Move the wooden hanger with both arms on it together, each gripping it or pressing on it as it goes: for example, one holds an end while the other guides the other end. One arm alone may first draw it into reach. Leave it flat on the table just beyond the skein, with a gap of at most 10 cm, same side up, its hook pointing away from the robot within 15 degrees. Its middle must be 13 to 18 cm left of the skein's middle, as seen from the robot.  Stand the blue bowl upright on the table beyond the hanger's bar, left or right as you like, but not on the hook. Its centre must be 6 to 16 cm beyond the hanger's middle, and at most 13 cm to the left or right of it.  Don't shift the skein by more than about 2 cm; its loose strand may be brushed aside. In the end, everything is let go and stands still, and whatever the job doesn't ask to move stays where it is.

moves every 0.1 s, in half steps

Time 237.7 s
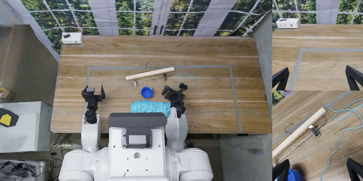C572 R557811353498564577585541468089e545802206 L435802354497531595600499503089e445799195

L520498502494510504460
L542500503489520511460
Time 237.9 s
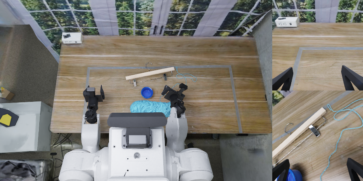C572 R557811353498564577585541468089e545802206 L437803354499534594600501501066e443799196

L575496508482538520468
L591494512476550526488
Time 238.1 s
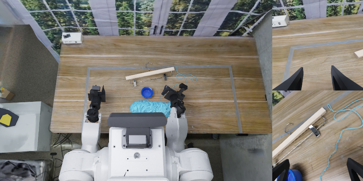C572 R557811353498564577585541468089e545802206 L445803355509541591599506488043e436799198

L600498516472556530500
L602500516473556532500e365506612
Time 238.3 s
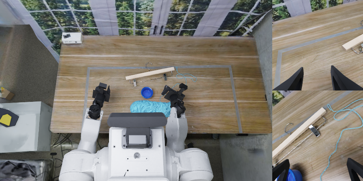C572 R557811353498564577585541468089e545802206 L454804356519549585595513471043e426800205

L610506515471558533500e365500638
L610508517469560535500e388498652
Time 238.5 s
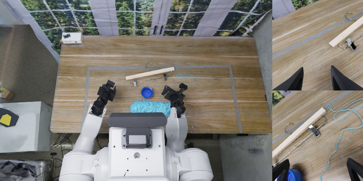C572 R557811353498564577585541468089e545802206 L464804356529557577588517455043e417801215

L610514517467564537500e565538625
L612520519465564537500e611542631
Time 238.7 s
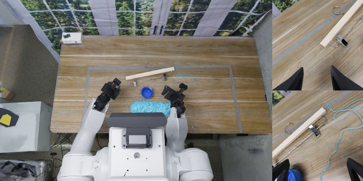C572 R557811353498564577585541468089e545802206 L470803358533563570578523442043e416802223

L632526515459566538500e617538649
L655536509449574540500e585522682
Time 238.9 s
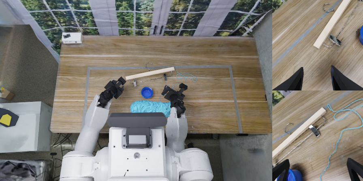C572 R557811353498564577585541468089e545802206 L477806358537570561569523431043e422805229

L661538511448580544500e554506716
L658532521448582550500e536488744
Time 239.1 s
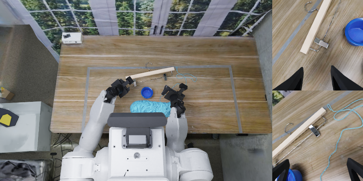C572 R557811353498564577585541468089e545802206 L487808359541577549557521420043e426806239

L658538521446586553500e531470758
L664546516443590557500e540454770
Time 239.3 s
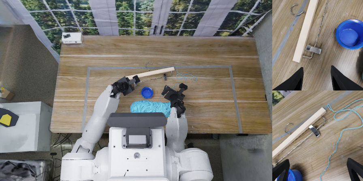C572 R557811353498564577585541468089e545802206 L493809359541581541547519414043e427806247

L654550515445588559500e548444759
L644552516447586559500e551434753
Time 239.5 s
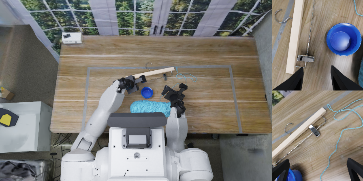C572 R557811353498564577585541468089e545802206 L503813360541588526531514406043e429804259

L624552516456572552500e554440712
L602554516466556545500e554448670
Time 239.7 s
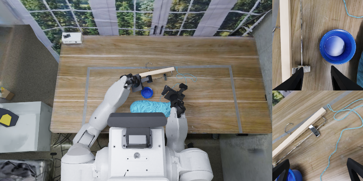C572 R557811353498564577585541468089e545802206 L510816360537592515518509402043e431802269

L573542514473542536500e545456631
L545528512482528528500e532468592
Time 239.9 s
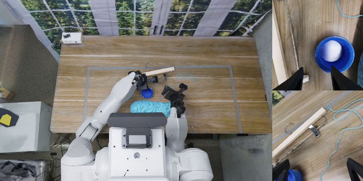C572 R557811353498564577585541468089e545802206 L516819361529596505506503400043e435799278

L521512512489514515500e519478555
L501500510496504504500
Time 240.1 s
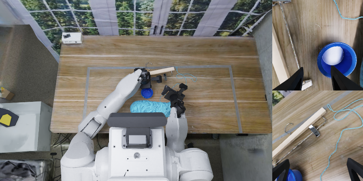C572 R557811353498564577585541468089e545802206 L519819363525597503502502400043e437797283

L490502501
L493508493
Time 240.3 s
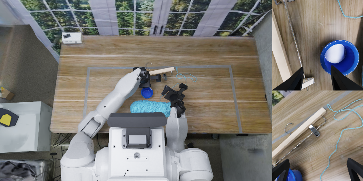C572 R557811353498564577585541468089e545802206 L518819364525597503502502400043e437797284

L495508492
L498506494
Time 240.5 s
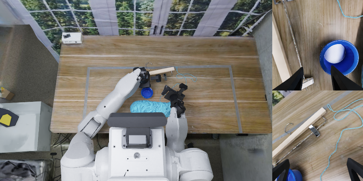C572 R557811353498564577585541468089e545802206 L518819363525597503502502400043e436797284

L498504494
L498502496
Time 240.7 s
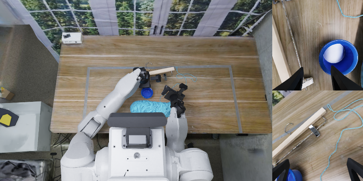C572 R557811353498564577585541468089e545802206 L518819363525597502502502400043e436797283

hold
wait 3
L500518494
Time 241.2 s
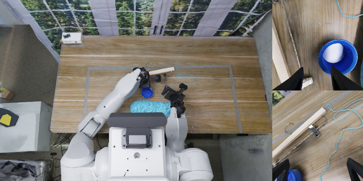C572 R557811353498564577585541468089e545802206 L518820363525597502502501400043e436797283

L501534490
L503552490
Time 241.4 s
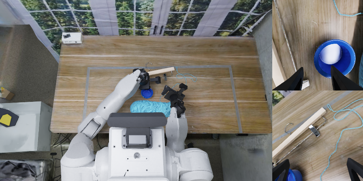C572 R557811353498564577585541468089e545802206 L518822361525597500501500400043e436798282

L506562496502498502500
L510554499
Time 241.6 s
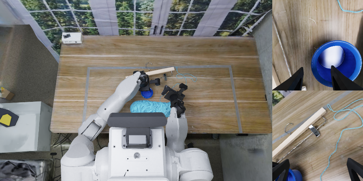C572 R557811353498564577585541468089e545802206 L518829360524597500501499400043e437799279

L512542503
L510528505
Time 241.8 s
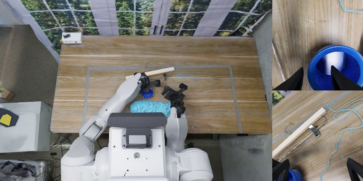C572 R557811353498564577585541468089e545802206 L519833359524597499501499400043e439800277

L509518507
L505510508504498500488
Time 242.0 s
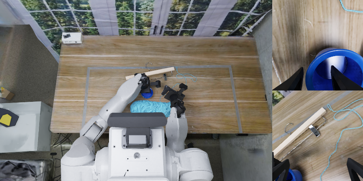C572 R557811353498564577585541468089e545802206 L519835359524597499501498400041e439800276

L503504510504498500488
L503502510504498500462
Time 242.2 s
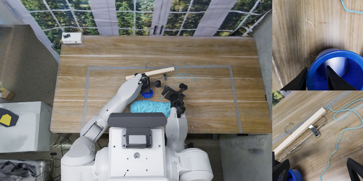C572 R557811353498564577585541468089e545802206 L520835359524597499502499400031e439800276

L503500510504498500470
L503500508504498500483
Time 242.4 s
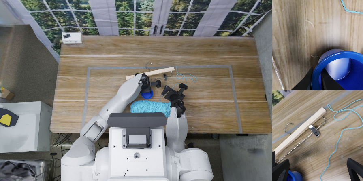C572 R557811353498564577585541468089e545802206 L520835359524597499502499400012e440800276

L503500508504498500489
L501500508504498500489
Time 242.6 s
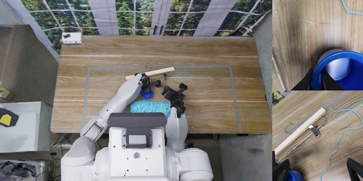C572 R557811353498564577585541468089e545802206 L520835359524597500502500400012e440800276

L500500506502500500489
L500500504
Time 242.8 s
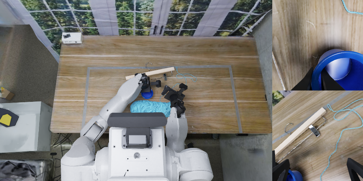C572 R557811353498564577585541468089e545802206 L520835360524597500502500400012e440800276

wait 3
L498486502
L498470502
L494446502
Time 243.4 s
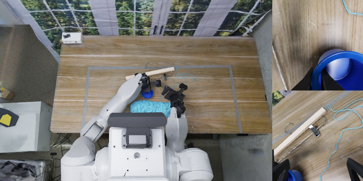C572 R557811353498564577585541468089e545802206 L520833360524597501502500400012e439800277

L491424507
L460432527
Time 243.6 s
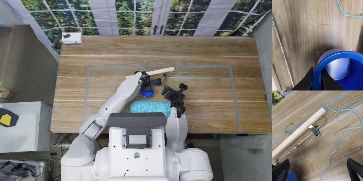C572 R557811353498564577585541468089e545802206 L519826361525597501502501400012e438799280

L432450548
L409476560
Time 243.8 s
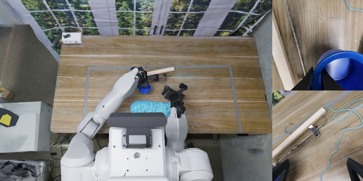C572 R557811353498564577585541468089e545802206 L513822367525597503502502400012e434797283

L403494560
L408502556
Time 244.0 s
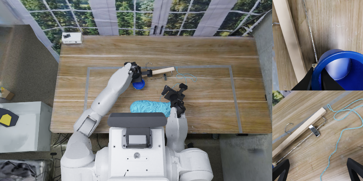C572 R557811353498564577585541468089e545802206 L503822374525597502502502400012e430795286

L410500556e441470535
L410498558e433464540
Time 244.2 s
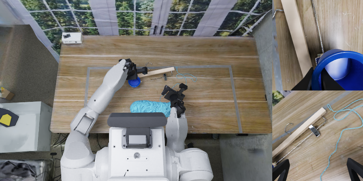C572 R557811353498564577585541468089e545802206 L496823377526597499501499400012e426793288

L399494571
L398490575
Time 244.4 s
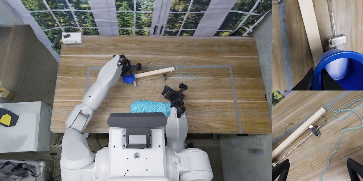C572 R557811353498564577585541468089e545802206 L488823383524597500501500400012e421790291

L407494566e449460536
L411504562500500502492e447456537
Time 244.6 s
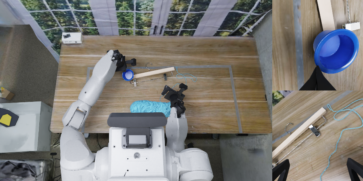C572 R557811353498564577585541468089e545802206 L479822391526597500501500400000e417786295

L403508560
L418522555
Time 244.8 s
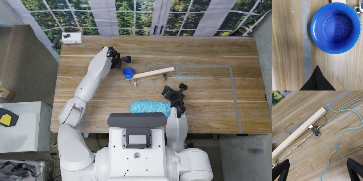C572 R557811353498564577585541468089e545802206 L469823398524597501502501400000e413783298

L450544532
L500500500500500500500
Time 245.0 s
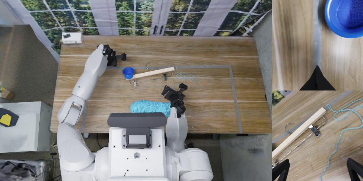C572 R557811353498564577585541468089e545802206 L464826401523597502503502400000e413782299

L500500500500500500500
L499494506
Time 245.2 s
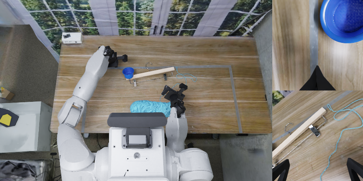C572 R557811353498564577585541468089e545802206 L466827400524597502503502400000e413782298

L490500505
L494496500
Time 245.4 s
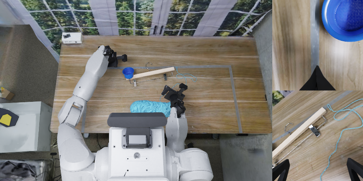C572 R557811353498564577585541468089e545802206 L465827401524597502503501400000e413782299

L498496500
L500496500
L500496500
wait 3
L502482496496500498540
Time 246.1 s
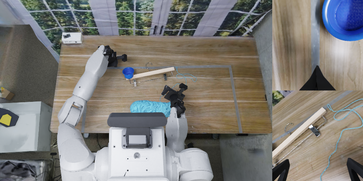C572 R557811353498564577585541468089e545802206 L465827401523597502503502400004e413782299

L505464492494500499540
L524446476475500494536
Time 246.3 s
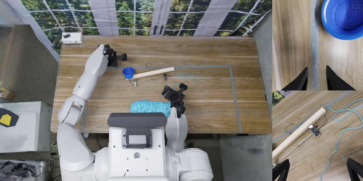C572 R557811353498564577585541468089e545802206 L465823400524597498503498400034e413781300

L543434462459502487515e492452553
L565452457451502484500e495444561
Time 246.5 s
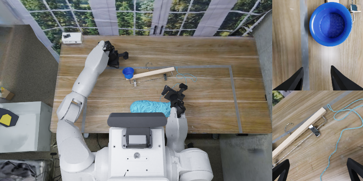C572 R557811353498564577585541468089e545802206 L471818395529594484501483402043e412777305

L566474450449502486500
L549490460461498491500
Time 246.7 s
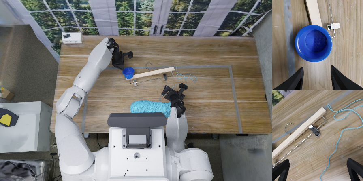C572 R557811353498564577585541468089e545802206 L479816390534589468499467406043e412771311

L534498469472498496500
L520506478484498497500e488472519
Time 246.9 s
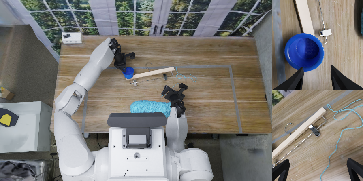C572 R557811353498564577585541468089e545802206 L482817386535585461499458409043e411768313

L512510481492500501500e483478511
L503508494
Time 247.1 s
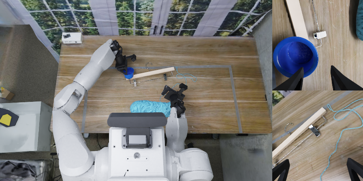C572 R557811353498564577585541468089e545802206 L483819384534584457498455411043e410767314

L502506500
L504502500
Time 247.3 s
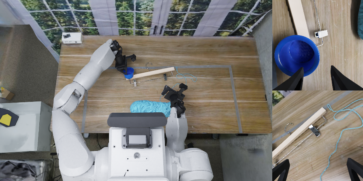C572 R557811353498564577585541468089e545802206 L483819384534584458499456410043e409766314

L504502498e490488505
Le490488505
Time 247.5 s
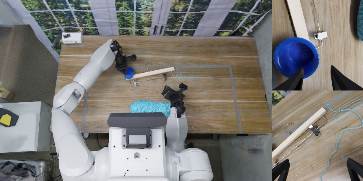C572 R557811353498564577585541468089e545802206 L484819383535584458499455411043e409766314

hold
L499496508
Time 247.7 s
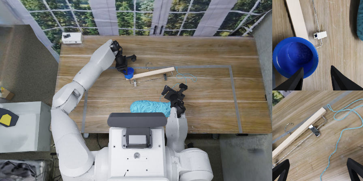C572 R557811353498564577585541468089e545802206 L483819384535584458499456410043e408765314

hold
hold
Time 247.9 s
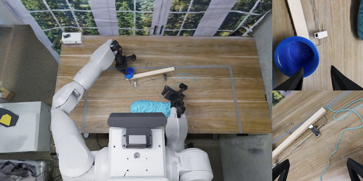C572 R557811353498564577585541468089e545802206 L483819384535584458499456410043e408765314

hold
L508512497502500498500
L515522493
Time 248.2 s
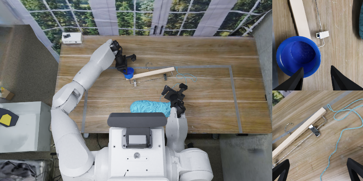C572 R557811353498564577585541468089e545802206 L483819385535585460500457410043e408765314

L519534484504500498500e494500497
L524542478e492502495
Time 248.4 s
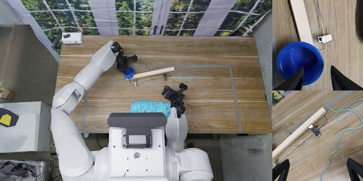C572 R557811353498564577585541468089e545802206 L486823383536585461499458409043e408766314

L516534479
L509522491
